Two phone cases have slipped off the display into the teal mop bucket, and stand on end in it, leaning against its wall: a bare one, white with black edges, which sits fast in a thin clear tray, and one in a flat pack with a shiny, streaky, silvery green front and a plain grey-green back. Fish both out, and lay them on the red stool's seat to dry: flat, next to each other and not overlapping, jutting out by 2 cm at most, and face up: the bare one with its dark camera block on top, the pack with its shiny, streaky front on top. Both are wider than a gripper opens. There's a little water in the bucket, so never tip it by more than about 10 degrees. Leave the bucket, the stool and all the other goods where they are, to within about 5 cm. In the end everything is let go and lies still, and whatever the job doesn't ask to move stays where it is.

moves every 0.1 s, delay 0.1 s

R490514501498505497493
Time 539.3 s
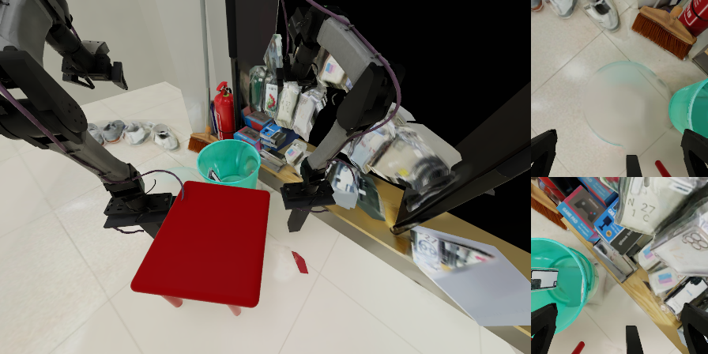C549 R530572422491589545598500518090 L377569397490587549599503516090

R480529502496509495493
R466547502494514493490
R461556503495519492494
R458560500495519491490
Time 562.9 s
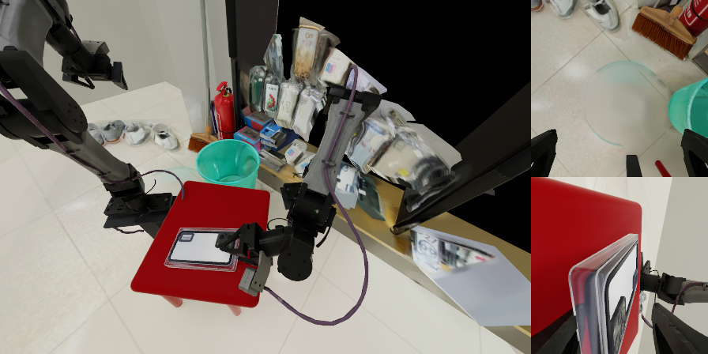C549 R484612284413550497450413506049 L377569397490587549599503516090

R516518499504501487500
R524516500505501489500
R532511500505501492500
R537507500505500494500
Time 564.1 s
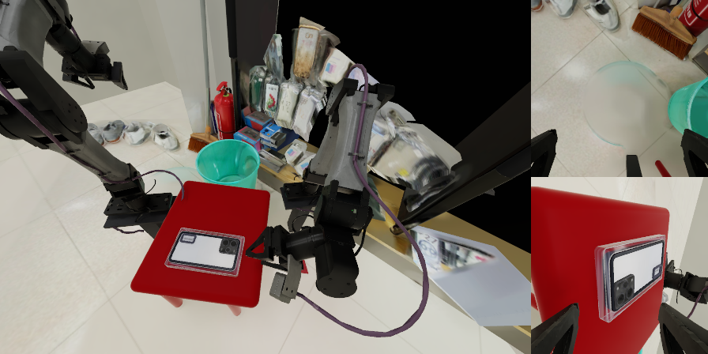C549 R501610281421561496439421507058 L377569397490587549599503516090

R497496506504501502500
R497497504503501502500
R498499502
hold
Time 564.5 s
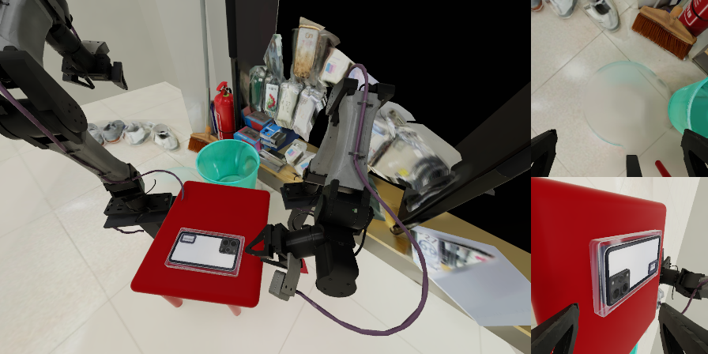C549 R500609282419559499441420506058 L377569397490587549599503516090

hold
hold
hold
R494498516500502494493
R487495532500504490493
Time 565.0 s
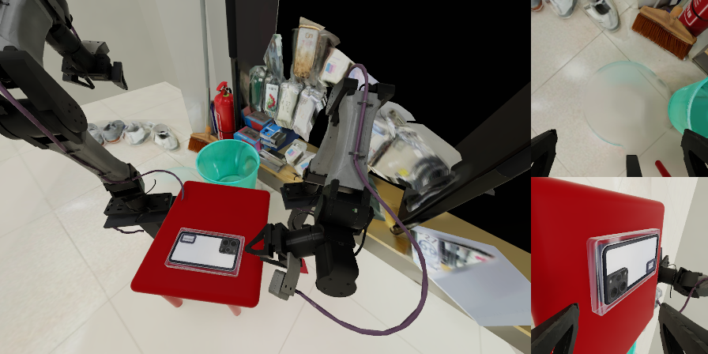C549 R499608284420560501440420506053 L377569397490587549599503516090

R482493551499506483488
R484495562499505478492
R485502568499505476489
R487509568498504476492
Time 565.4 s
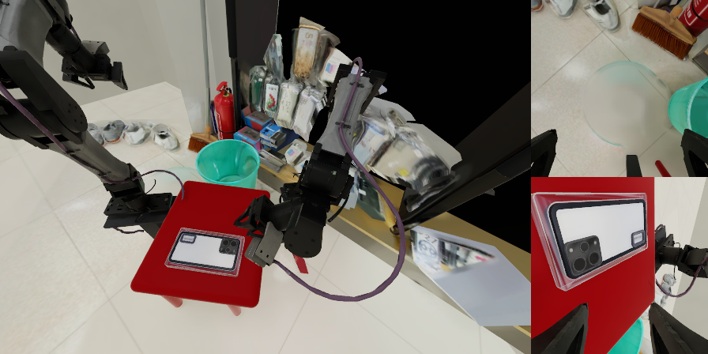C549 R490601302427568507434428520041 L377569397490587549599503516090

R486513567496504477489
R486514564494504478492
R485517563492505480488
R484520561491505482492
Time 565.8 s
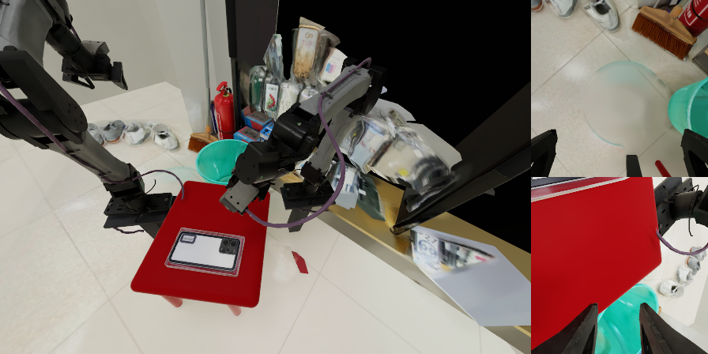C549 R481601328441580515428440536026 L377569397490587549599503516090

R483525559490506485489
R481528558489506487492
R479538554489506489490
R476547552488506490494
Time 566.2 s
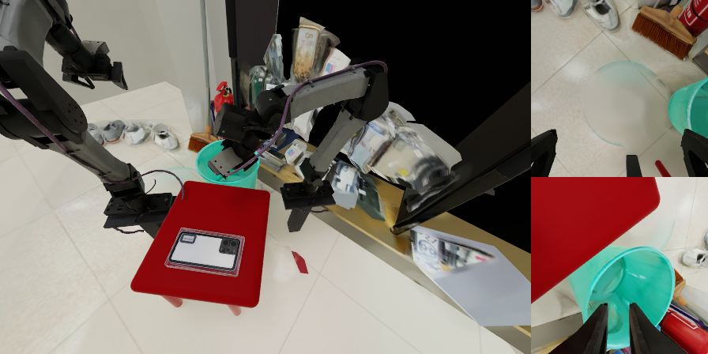C549 R475606356457587521431452555011 L377569397490587549599503516090

R476554548488505491489
R477559546488505492492
R480564544489505493500
R481566542489505495500
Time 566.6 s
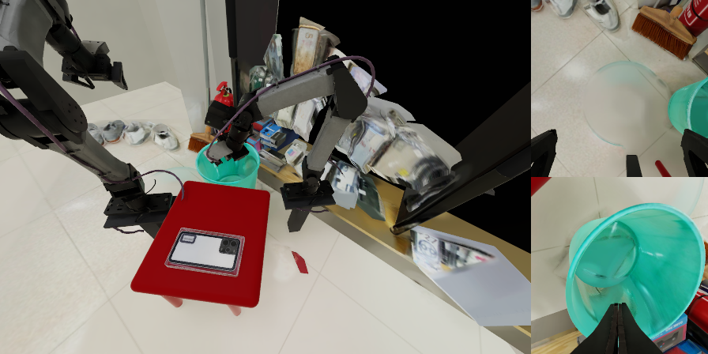C549 R472624377473594521436466569000 L377569397490587549599503516090

R482567540490504496500
R482567539490504497500
R482567538491504498500
R481566539492503500500
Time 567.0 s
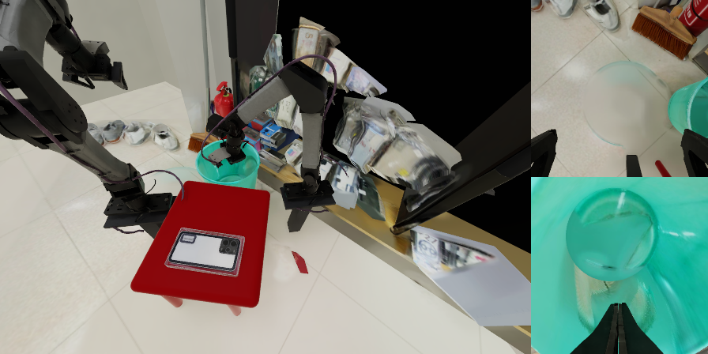C549 R472646393488598518442479578000 L377569397490587549599503516090

R483568538493502500500
R486571536493501500500
R488573535495499500500
R491574535496498501500
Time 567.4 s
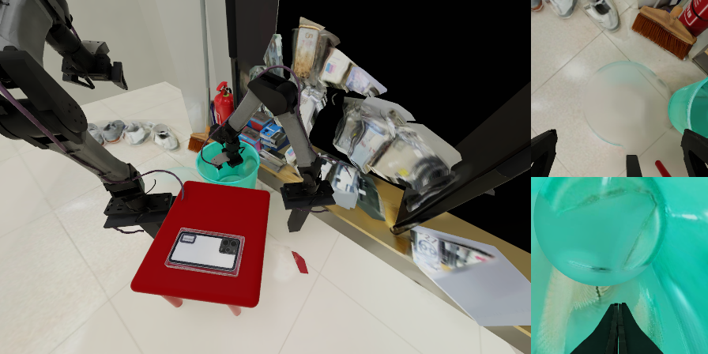C549 R470668408495599516446484583000 L377569397490587549599503516090

R490573536500494502500
R488572537504491504500
R493566529506488504500
R498560522507486503500
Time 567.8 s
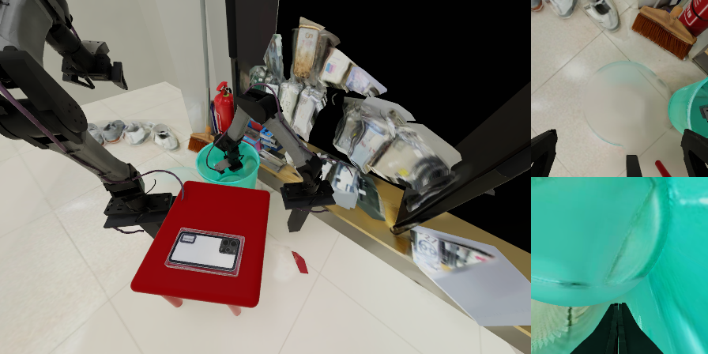C549 R469690420495598518444482581000 L377569397490587549599503516090

R507552510504488500500
R512547503502491499500
R509542501500494499500
R505541502499496500500
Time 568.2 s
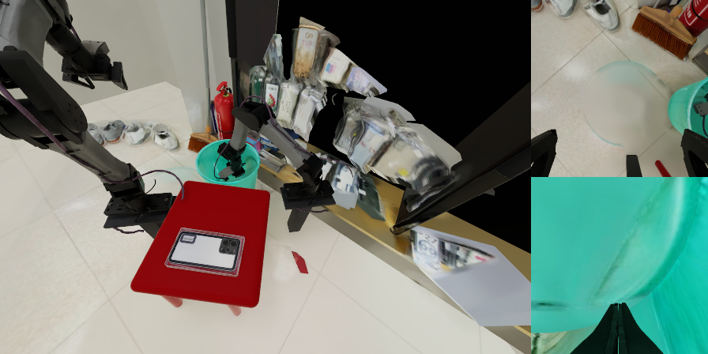C549 R472704423497598522438481576000 L377569397490587549599503516090

R502537503499496501500
R502534501498497502500
R505530497497497501500
R505528496497497501500
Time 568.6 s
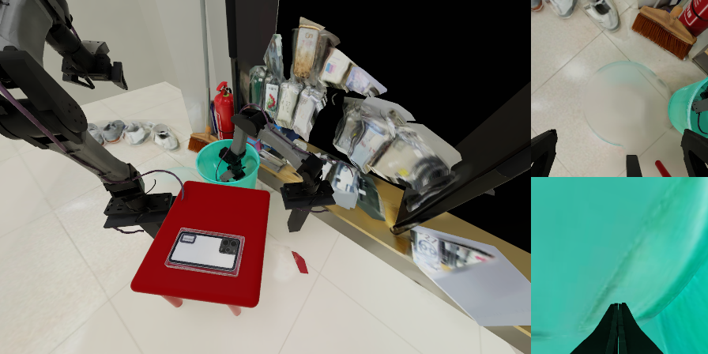C549 R471712426496597523437479575000 L377569397490587549599503516090

R505525494497497501500
R506524492497497501500
R507520492497498500500
R507517492496498500500
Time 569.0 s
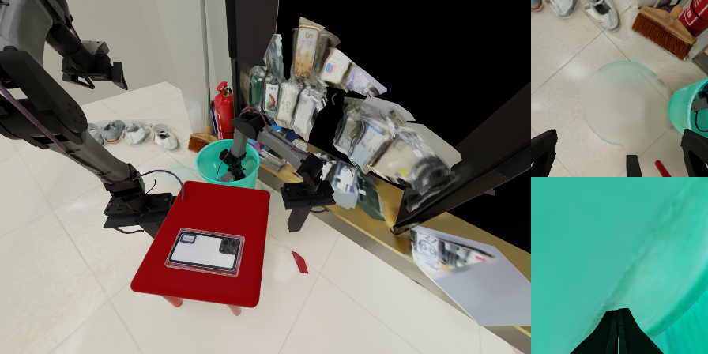C549 R471715426496597523437479575000 L377569397490587549599503516090

R506514492496498500500
R507513491496498500500
R509514490496498500500
R509515490496498500500
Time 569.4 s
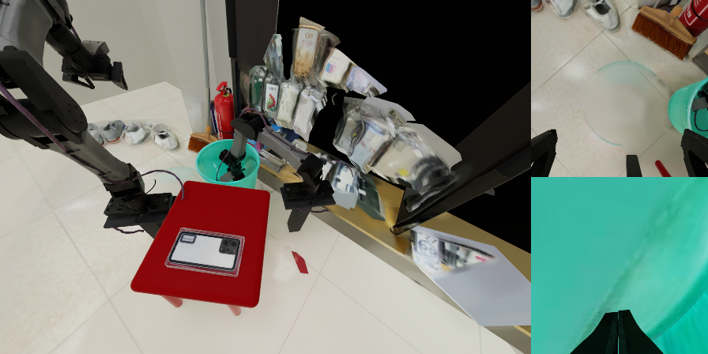C549 R470715427495597524437478575000 L377569397490587549599503516090

R509513490496498500500
R507509491497498500500
R503505493497498500500
R500502495
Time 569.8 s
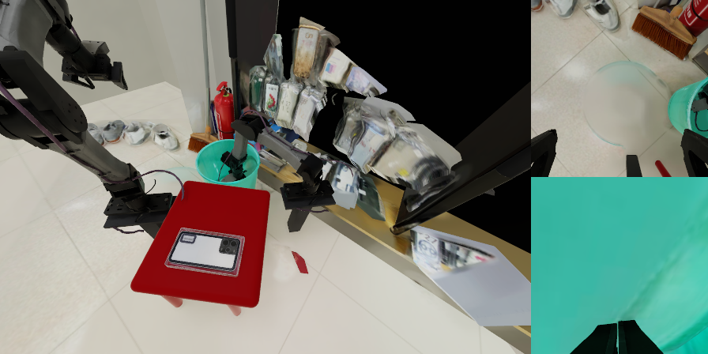C549 R473718425496597522436481574000 L377569397490587549599503516090

R499501496
R499501497
hold
hold
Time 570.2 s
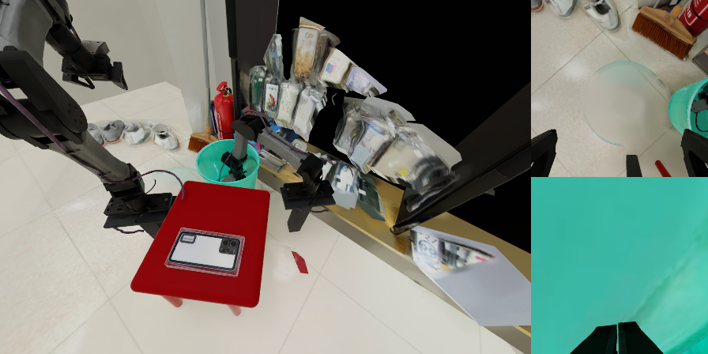C549 R473719424495598521436481574000 L377569397490587549599503516090

hold
R501501496
R501502493
R501502489498505501500
R502501488496509502500
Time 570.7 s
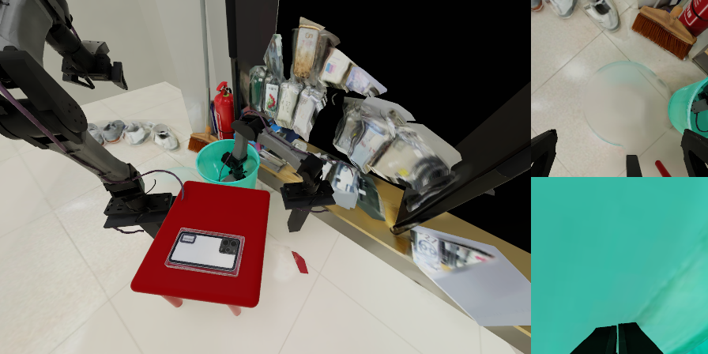C549 R474719423496598520437482575000 L377569397490587549599503516090

R499500487494514503500
R496499486492516503500
R494498485491518503500
R493498484490519502500
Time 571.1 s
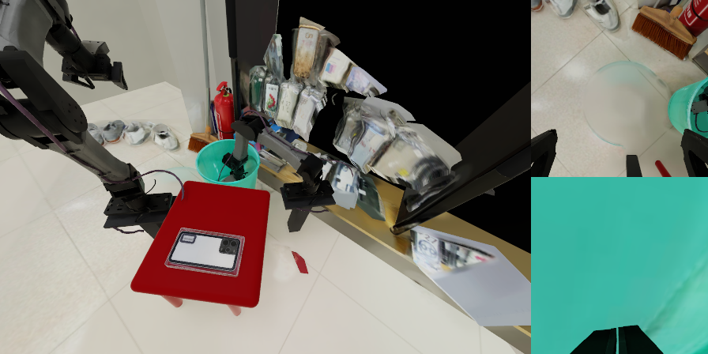C549 R474720421494599516446484583000 L377569397490587549599503516090

R493497483490519501500
R492497484490519501500
R494498483489520500500
R496498482489520499500
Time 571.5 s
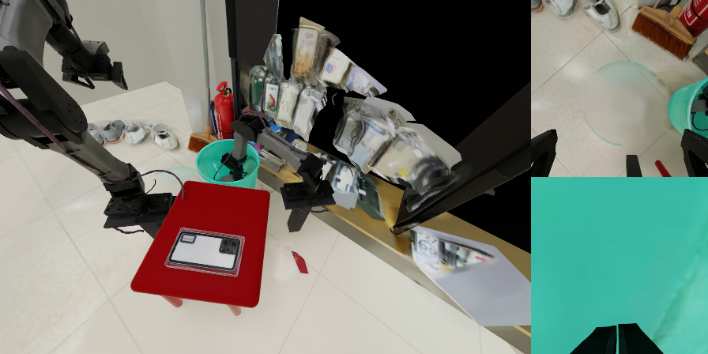C549 R472719418493599509461489591000 L377569397490587549599503516090

R496498482489520499500
R497499480488520498500
R497499480488519497500
R498499480488520497500
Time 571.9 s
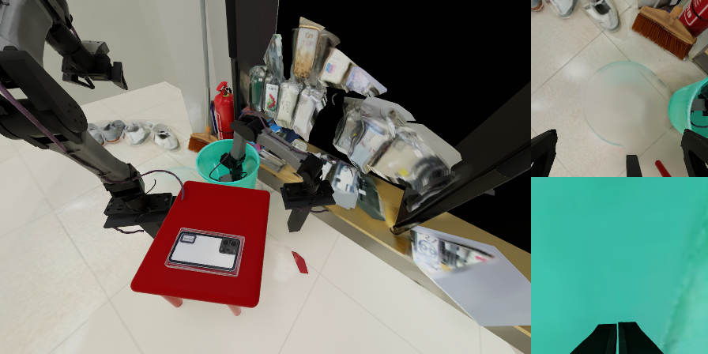C549 R470719415493600502478497597000 L377569397490587549599503516090

R501499480488515496500
R502499479488511496500
R503499482490507496500
R503499485493505496500
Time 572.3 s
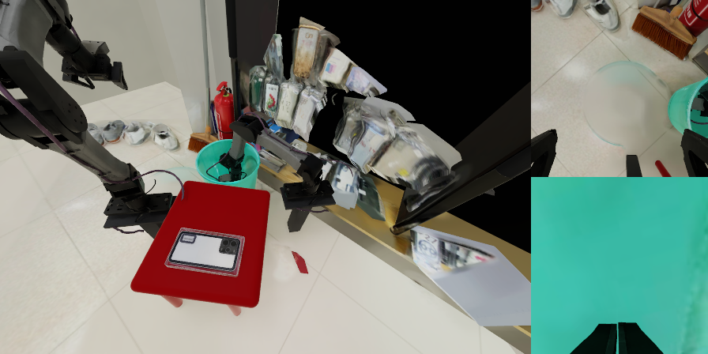C549 R469719412493600495489504599000 L377569397490587549599503516090

R504499488494503496500
R504499489496502496500
R503499490496502497500
R503499491496502497500
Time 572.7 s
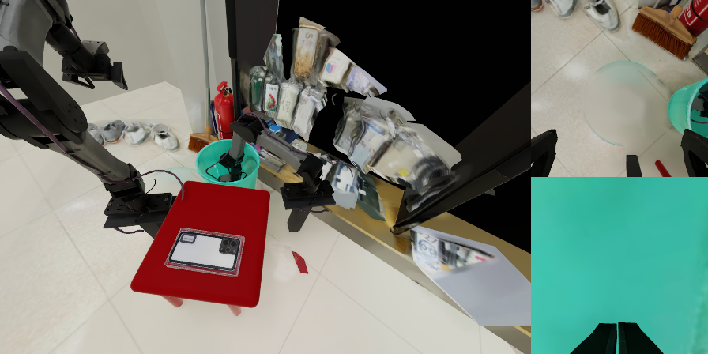C549 R470719411493600493491506599000 L377569397490587549599503516090

R503499492497501497500
R503499494498501497500
R502500496
R502500498
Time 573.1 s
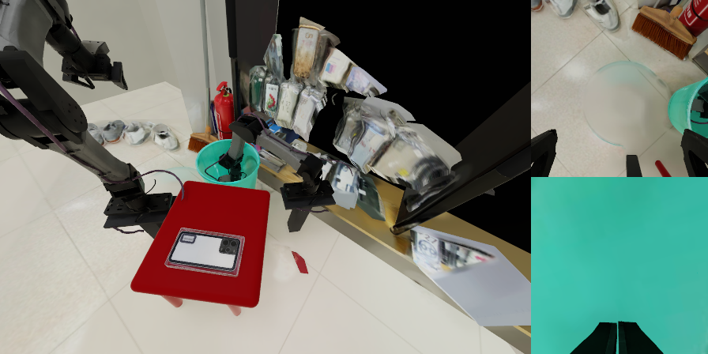C549 R470719409495599491492509599000 L377569397490587549599503516090

hold
hold
hold
hold
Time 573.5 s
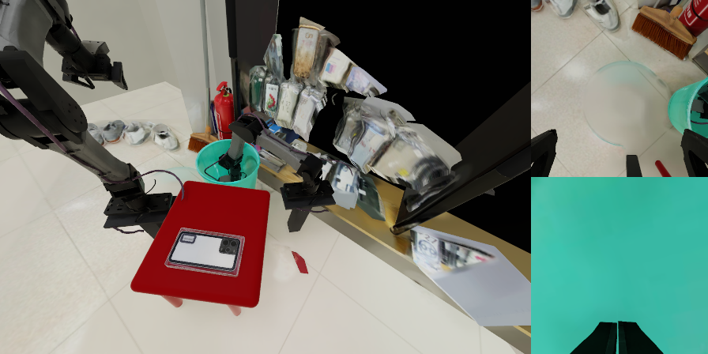C549 R470719408496599490492510599000 L377569397490587549599503516090

hold
R500499503502499501500
R499498506503498501500
R499498507504497501500
R499497509506497501500
R499489509506497501500
R499481509506497501500
R498472509505497501500
R495463511505497502500
R491465506502498503525
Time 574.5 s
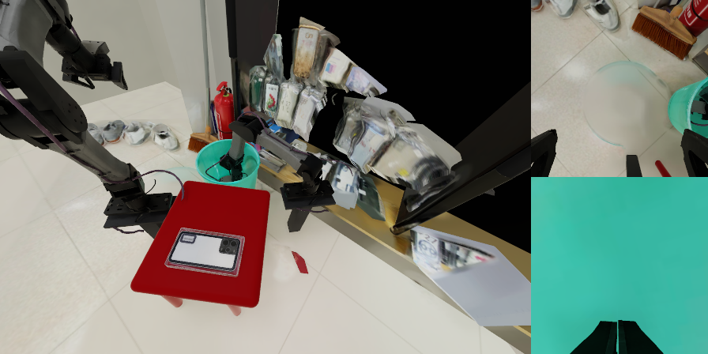C549 R473717407497599490492509599000 L377569397490587549599503516090

R489469500499499504525
R489474494495499505540
R488476489493500507527
R486475487491501508540
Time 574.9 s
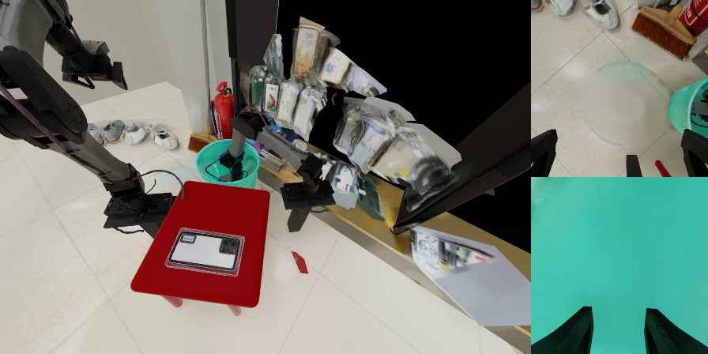C549 R474714404497599485492515599049 L377569397490587549599503516090

R483473487491501509527
R481480494494501508513
R481487500496501507500
R482494505498500506500
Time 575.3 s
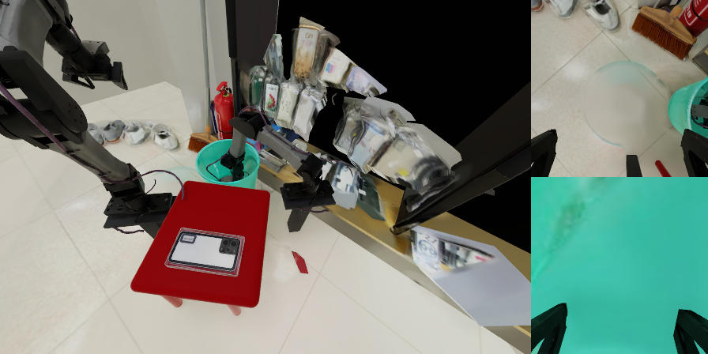C549 R474713399494597476493523597075 L377569397490587549599503516090

R483500507500500505500
R487506506500500504500
R496512501
R498512500
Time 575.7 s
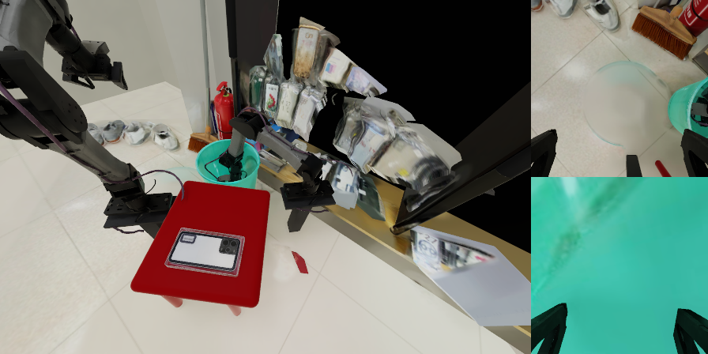C549 R470714401492597476493523597075 L377569397490587549599503516090

R496510502
R492504504501500504500
R491500505502500504500
R491498505502500504500
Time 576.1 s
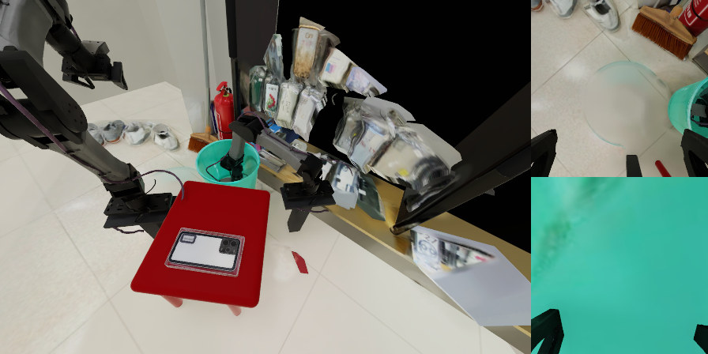C549 R471717400493597475493525597075 L377569397490587549599503516090

R491498505502500504500
R491498505502500504500
R491498505502500504500
R491498505502500504500
R492498505501500503500
R494497504
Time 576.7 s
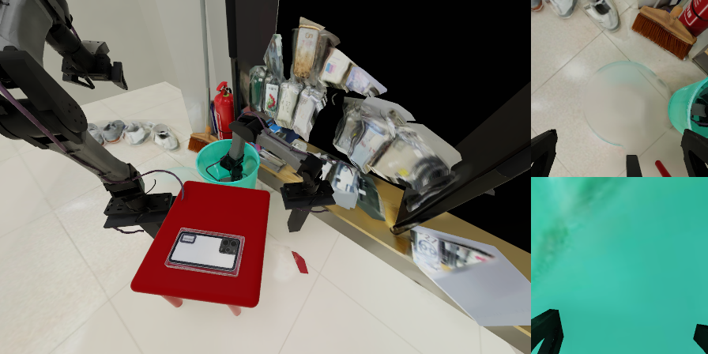C549 R470718400491597476493524597075 L377569397490587549599503516090

R496498503
R496498503
R497498503
R497498502
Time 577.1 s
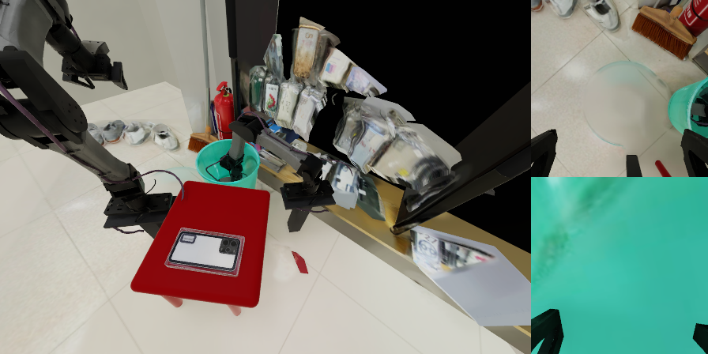C549 R470717400490597476492524597075 L377569397490587549599503516090

R499499502
R499499501
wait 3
R501501498
R501503496
R501503493
R502503491498500500500
R503502488496500499500
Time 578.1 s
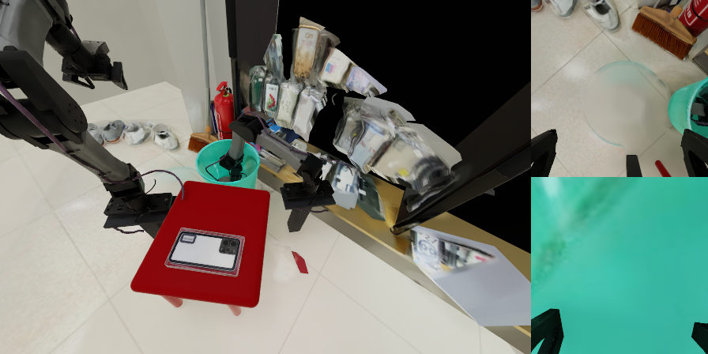C549 R468717401489597476492523597075 L377569397490587549599503516090

R505502486495500499500
R506502485495500498500
R507502485494500497500
R508502486495500497500
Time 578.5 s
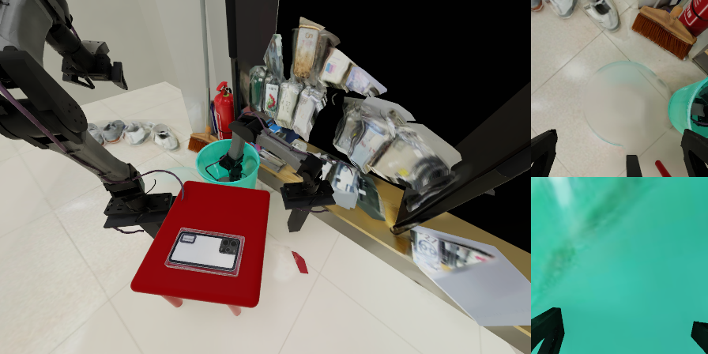C549 R468717400487596474491525596075 L377569397490587549599503516090

R508503488496500497500
R509503489497500496500
R510503489497500496500
R510503489497500496500
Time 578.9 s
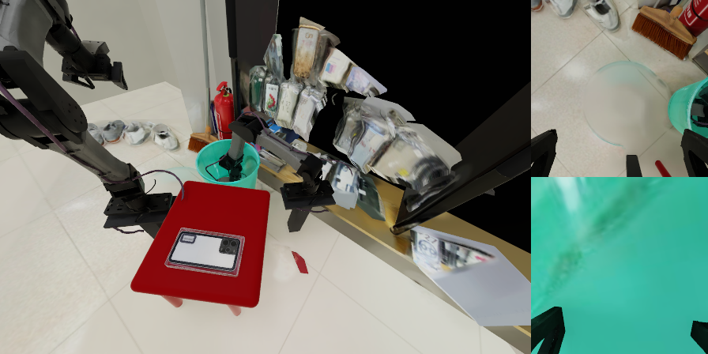C549 R467717399487595473491526596075 L377569397490587549599503516090

R510503490497500496500
R510503492497501496500
R509503493498501497500
R508503495
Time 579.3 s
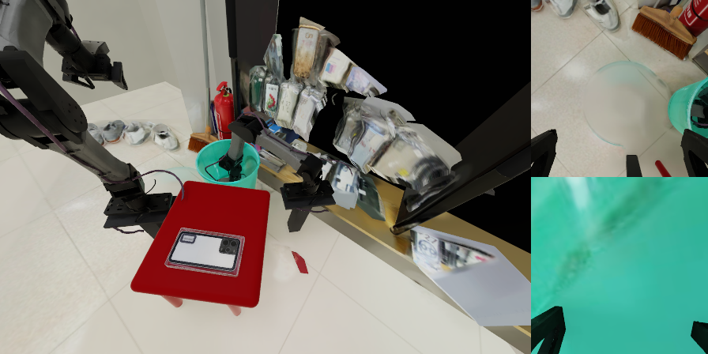C549 R468717397489595471492528596075 L377569397490587549599503516090

R505503497
R501502499
hold
hold
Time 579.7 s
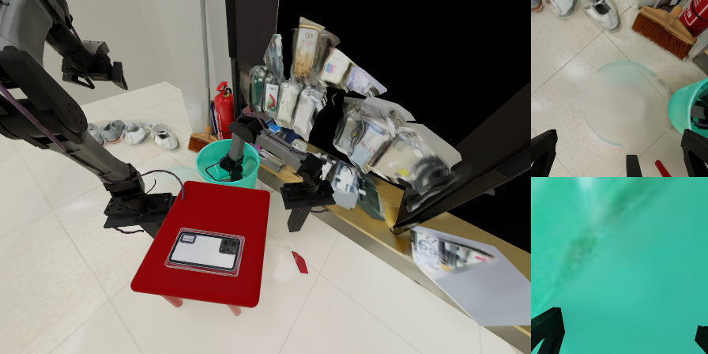C549 R470717396490595470493529595075 L377569397490587549599503516090

hold
hold
hold
R499500501
R498500502
R498500502
R498500502
R498499502
R498499502
R498499502
R498499500
R498500498
R498500498
R499500498
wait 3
R499500497
R500500495
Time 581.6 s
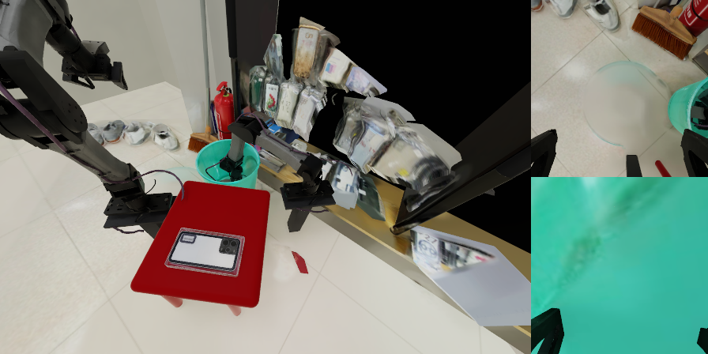C549 R470718395490595470493529595075 L377569397490587549599503516090

R500499496
R501499497
R501498497
R501498497
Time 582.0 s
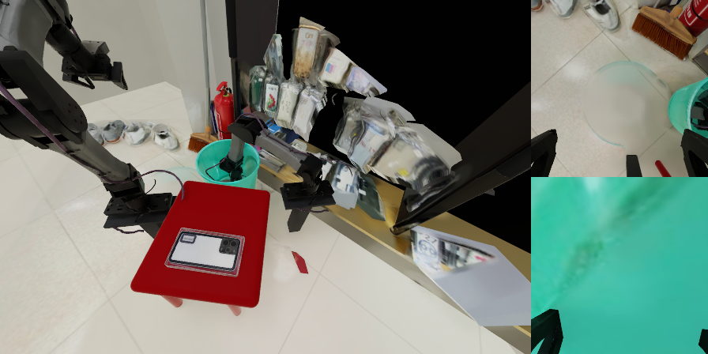C549 R469718395489595471493528596075 L377569397490587549599503516090

R501498497
R502498498
R501498498
R501497498
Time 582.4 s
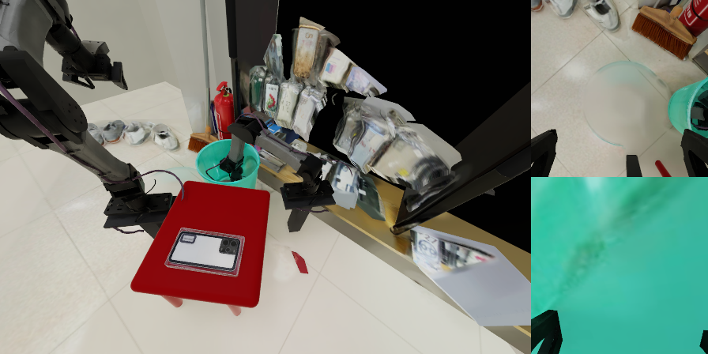C549 R469718395489595471493528596075 L377569397490587549599503516090

R501497498
R501497499
R501497499
R501497499
R501497499
R502497497
R502498495
R502499495
R501500496
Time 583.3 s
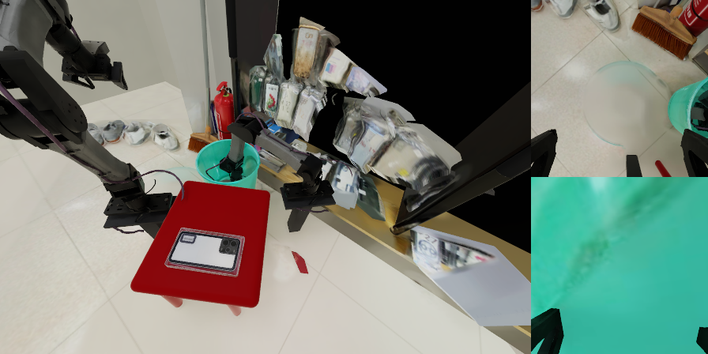C549 R470718394489595471493528596075 L377569397490587549599503516090

R501501496
R501500497
R501500497
R501500497
R501500497
R501500497
R501500498
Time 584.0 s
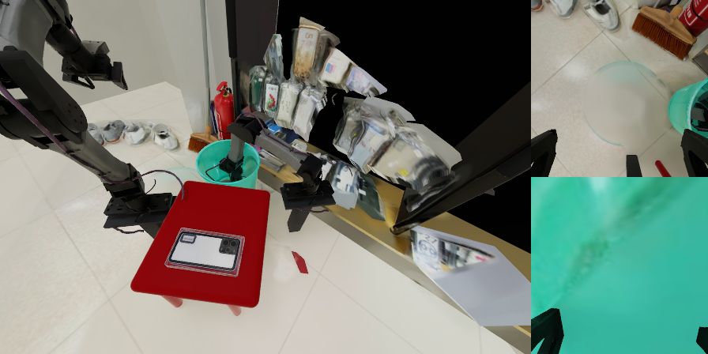C549 R470718394489595471493528596075 L377569397490587549599503516090

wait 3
R501498499
R501496499
R501494499
R500493500
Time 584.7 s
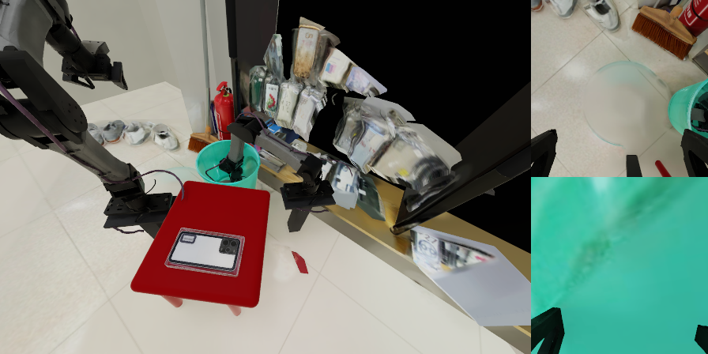C549 R470717393490595471493528596075 L377569397490587549599503516090

R500492500
R500490500
R500489500500500501500
R499488501
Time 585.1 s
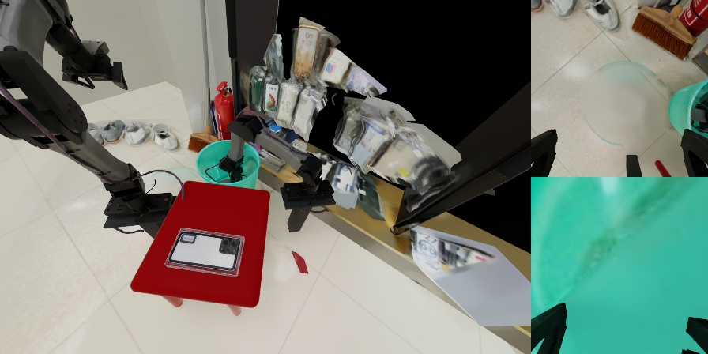C549 R470715393490595471492528596075 L377569397490587549599503516090

R499489501
R498490502501501501500
R498489501
R499489500
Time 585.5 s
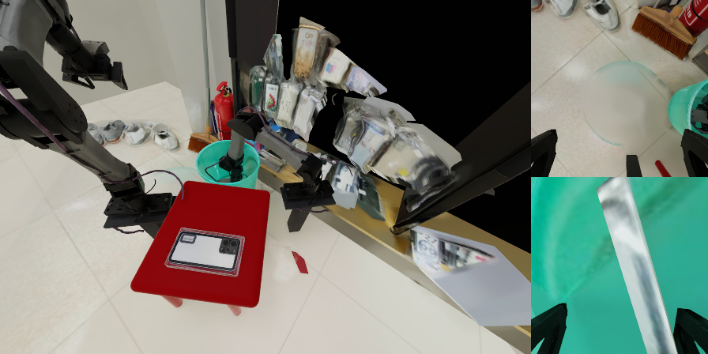C549 R470711393489595472492528596075 L377569397490587549599503516090

R499493501
R499497502
R498500503
R498500503
